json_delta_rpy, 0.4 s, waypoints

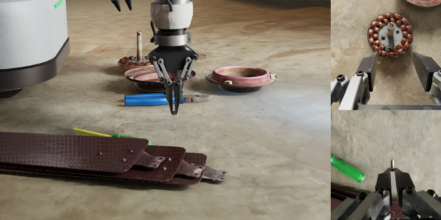R 312 -494 69, 3 0 -100, 100 7 3, 7. L 217 157 196, 30 -30 -90, -70 -71 0, 45. Camera 228 -1454 363, 7 95 -29, 100 -7 0

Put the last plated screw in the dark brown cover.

{"right": {"position": {"x": 81.7, "y": 130.8, "z": 11.0}, "rotation": {"roll": 1.4, "pitch": -2.1, "yaw": -6.7}, "grip": 0.00}, "left": {"position": {"x": 0.0, "y": -0.3, "z": 0.1}, "rotation": {"roll": 0.1, "pitch": 0.0, "yaw": 0.1}, "grip": 0.46}}
